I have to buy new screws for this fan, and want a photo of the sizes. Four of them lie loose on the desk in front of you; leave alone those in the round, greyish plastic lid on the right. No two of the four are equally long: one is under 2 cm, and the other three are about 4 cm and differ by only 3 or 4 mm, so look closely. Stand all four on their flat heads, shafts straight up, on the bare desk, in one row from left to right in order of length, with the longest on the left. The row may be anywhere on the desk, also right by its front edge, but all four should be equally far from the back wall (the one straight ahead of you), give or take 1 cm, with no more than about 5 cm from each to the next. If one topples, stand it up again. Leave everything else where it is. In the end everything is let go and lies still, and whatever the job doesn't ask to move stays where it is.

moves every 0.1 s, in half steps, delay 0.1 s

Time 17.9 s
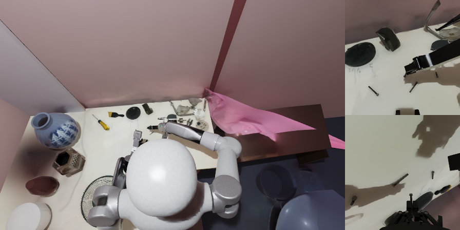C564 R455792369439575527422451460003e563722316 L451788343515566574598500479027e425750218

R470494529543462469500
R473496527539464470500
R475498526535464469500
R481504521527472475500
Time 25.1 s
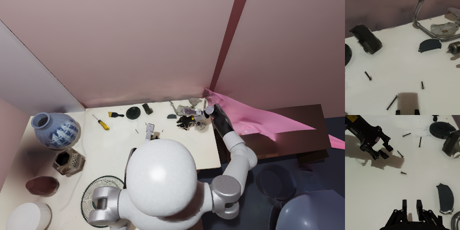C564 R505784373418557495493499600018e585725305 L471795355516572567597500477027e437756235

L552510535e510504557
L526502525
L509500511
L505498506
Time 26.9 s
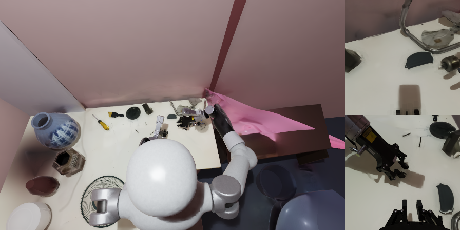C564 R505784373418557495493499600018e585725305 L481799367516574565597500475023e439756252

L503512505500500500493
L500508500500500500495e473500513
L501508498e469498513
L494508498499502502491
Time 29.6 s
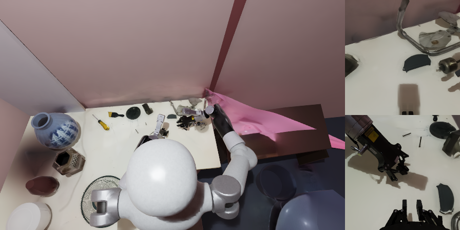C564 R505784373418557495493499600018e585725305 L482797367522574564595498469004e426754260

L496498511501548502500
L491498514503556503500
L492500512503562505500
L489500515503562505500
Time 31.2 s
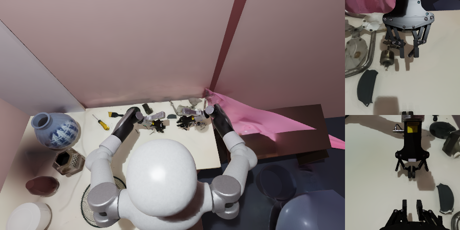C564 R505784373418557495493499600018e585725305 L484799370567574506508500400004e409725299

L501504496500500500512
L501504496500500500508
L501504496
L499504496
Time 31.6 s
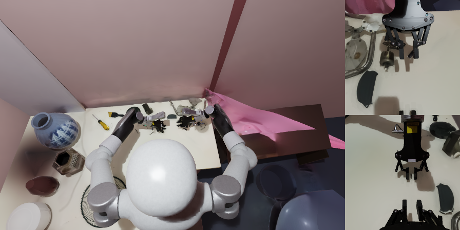C564 R505784373418557495493499600018e585725305 L485799370567574506508501400015e408725299

L499504498
L499504498
L499504498
L499504498
L499504496
L499504496
L499504498
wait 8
L501496498
L498492499
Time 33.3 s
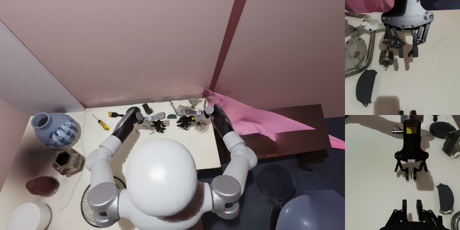C564 R505784373418557495493499600018e585725305 L485799370567574506508501400015e408725299

R488506498500500500509 L494480500
R478510497500500500509 L489472501
R449526495500500500506 L489464503500496500500
R427540492e462512514 L487464502500492500500
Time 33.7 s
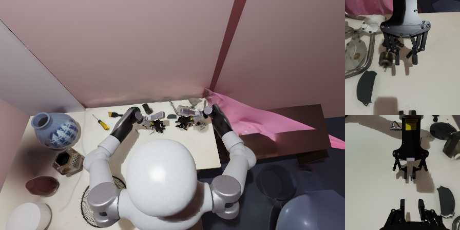C564 R500787373418558496493498600026e582726306 L483795369567574506509500400015e404725296

R417544485e454514515 L473470498503472497500
R426542490 L460480494501452496500
R452530494 L440498477499436496513
R476518495 L439500475502428492513
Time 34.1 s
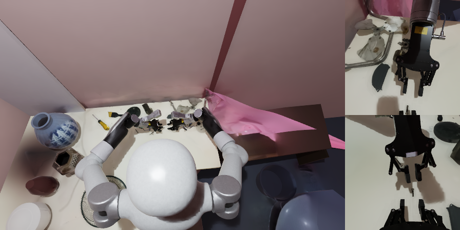C564 R486794371418557495493499600026e575729308 L476790370563572529541501409018e396728284

R494510498 L433508465502424494509
R498504499 L434510463502422494500
L438514464504422493500
L440518465504422493500
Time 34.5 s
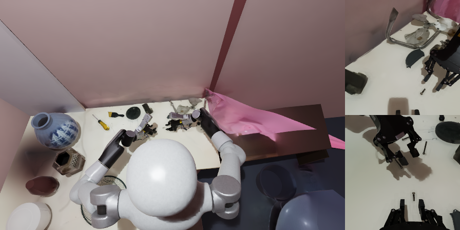C564 R485795371418557495493499600026e573730309 L461791367538568563585503447027e394739261

L444518464502422492500
L446518465502422492500e610564402
L445518466506422495500e625554419
L447520467506422495500
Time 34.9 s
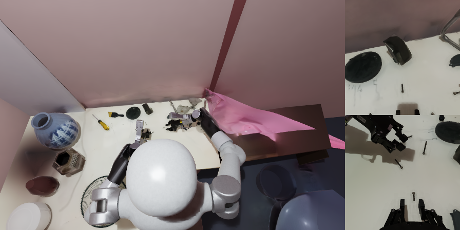C564 R485795371418557495493499600026e573730309 L446793362496563577600502503027e411751243

L454518473503432497500
L461514477503442497500
L475508486502462499500
L490508493501480498500
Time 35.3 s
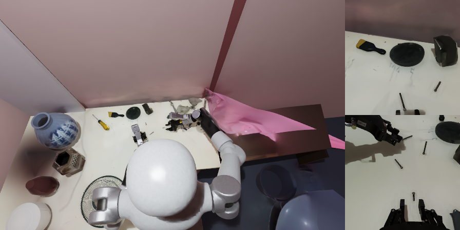C564 R485795371418557495493499600026e573730309 L437796357466561571590500543027e429756237

L494502498500490500500
hold
Le490500505
Le488500505
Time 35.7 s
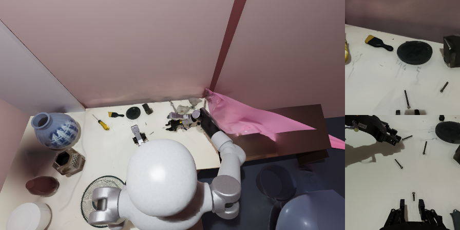C564 R485795371418557495493499600026e573730309 L437796357463562569588500547027e432756238

L499496504
hold
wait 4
R496502501
R491504501
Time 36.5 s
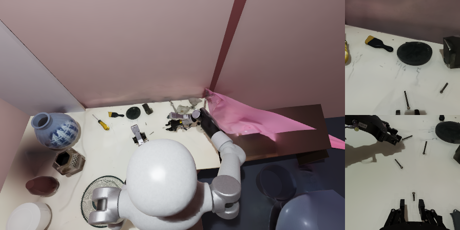C564 R485796371418557495493499600026e572730309 L436796357463561570588500547027e431756238

R480506504
R473510506499498502500
R473510506501496502494
R479514506500498500494
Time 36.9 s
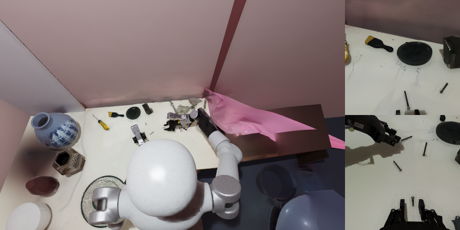C564 R481798372418557494492499600025e568730310 L436796357463561570588500547027e431756238

R488512505500498500490
R496508501500498500493
R500506500
R501506498
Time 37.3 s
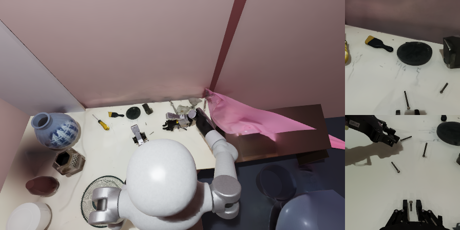C564 R479800373418556494491498600015e564730311 L436796357463561570588500547027e431756238

R502506499501500498491
R502506499499500498494
R503504497498500499493
R503504497498500499495
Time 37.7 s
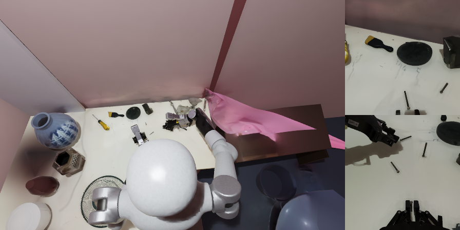C564 R479800373418557494491498600005e563730311 L436796357463561570588500547027e431756238

R503504497500500500495
R502502499
R502502499
R502502499
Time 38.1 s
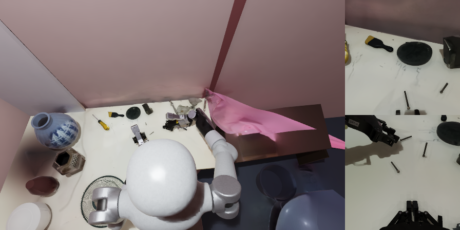C564 R479800373418556494491498600003e564730311 L436796357463561570588500547027e431756238

R502496499499500498504
R502490499
R502474499
R502460501
R501464504
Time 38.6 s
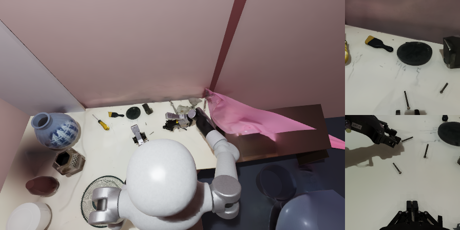C564 R479796372419558493491499600003e566730311 L436796357463561570588500547027e431756238

R500474506
R501484504
R501490504
R501494504
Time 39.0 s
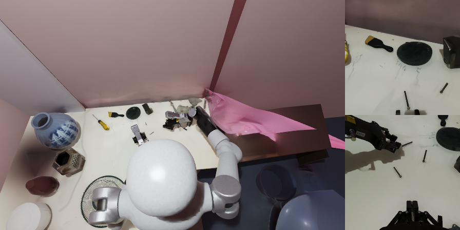C564 R480794372418558493491499600003e569729311 L436796357463561570588500547027e431756238

R499494504
R499494504
R499496504
R499496504
R499494504
R499494502
R499494502
R499496504
R499496504
R499496504
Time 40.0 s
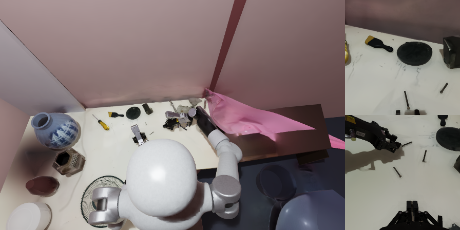C564 R480794372419558493491499600003e569729311 L436796357463561570588500547027e431756238

R499494502
R499494502
R499492504
R499490504
R499484504508500500500
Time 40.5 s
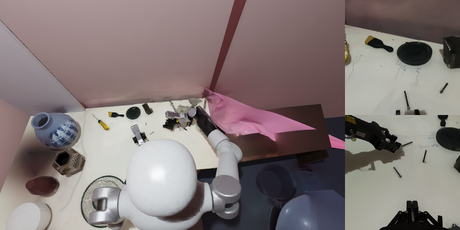C564 R479793372419558493491499600003e570729310 L436796357463561570588500547027e431756238

R500480506516498501500
R503486505532494499500
R500492506547490498500
R501498502555486492500
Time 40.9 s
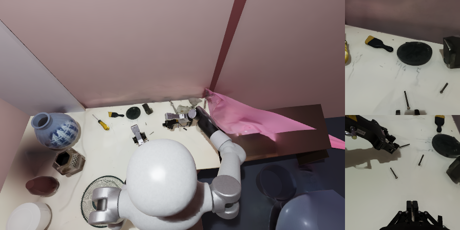C564 R479790374419559504487476596003e575728309 L436796357463561570588500547027e431756238

R501500502560484487500
R499496502562482483500
R499498502560482481500
R499498504558482476500
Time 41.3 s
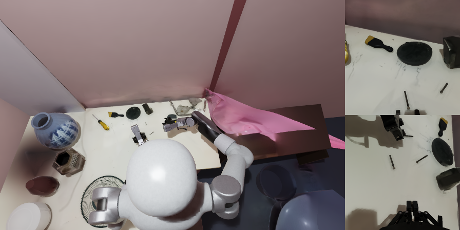C564 R479791375425562522471439574003e581727307 L436796357463561570588500547027e431756238

R499496504555480471500
R496492505551478470500
R496492507550480467500
R497494510549478465500
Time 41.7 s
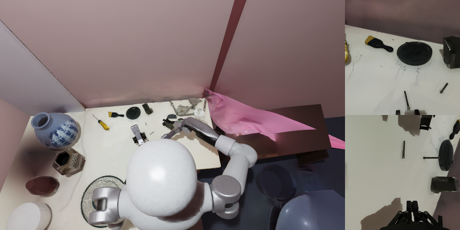C564 R479791377437567538446426540003e583724308 L436796357463561570588500547027e431756238

R494494506545476462500
R496494507540476458500
R492492506538476457500
R493490508535474454500
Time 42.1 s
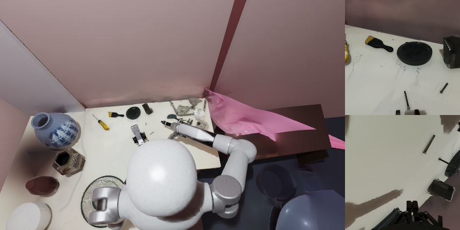C564 R480792378451571550420440507003e580719312 L436796357463561570588500547027e431756238

R490492505531472453500
R491490510529472453500
R491492508525472451500
R493498510519474453500
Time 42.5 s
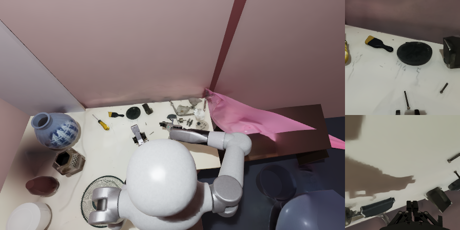C564 R480792379467576556406473480003e572714318 L436796357463561570588500547027e431756238

R493504510515476459500
R495516509511482470500e461498511
R496528505506488479500
R500534500501494490500
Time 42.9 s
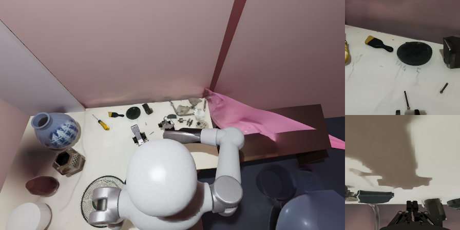C564 R479796381477578559406498466003e565712321 L436796357463561570588500547027e431756238

R498528499
R500520500
R498512499
R498508499
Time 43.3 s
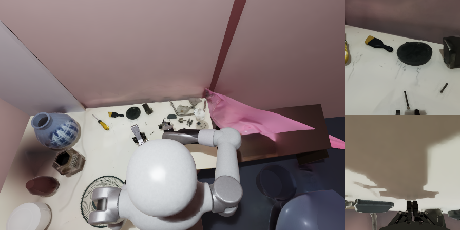C564 R479800381478578558406499465003e562714321 L436796357463561570588500547027e431756238

R500506500
R500504500
hold
hold
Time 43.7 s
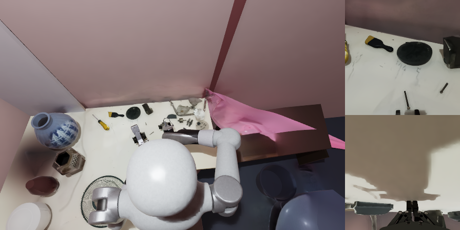C564 R479801381477578559406499465003e562714321 L436796357463561570588500547027e431756238

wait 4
R501502498500500500516
R501502498500500500516
R500502500500500500512
hold
R504502501
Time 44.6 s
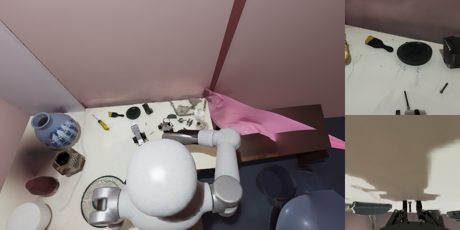C564 R478801380477578559406499465017e562714321 L436796357463561570588500547027e431756238

R504502501
R504502501
R506502502
R506502502
R504502501
R504502501
R506502502
R506502502
R504502501
R504502501
R506502502
R506502500
R504502499
R504502501
R506502502
R507498498
R507494496
R507482492
R505472491
